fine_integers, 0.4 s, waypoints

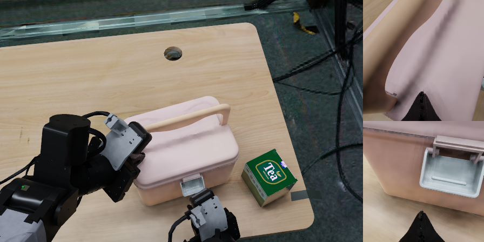R 258 2 77, 82 34 -47, 39 -92 0, 0. L 345 89 165, 43 -64 -64, -82 -57 2, 0. Camera 56 51 802, 49 -7 -87, -14 -99 0
25815,183,7679,-24827,-5007,-14941,0,34469,8899,16488,22496,-11549,10288,0

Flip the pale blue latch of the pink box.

25987,-341,7137,-24907,-4768,-15306,0,34243,9047,15981,22686,-11451,10513,0
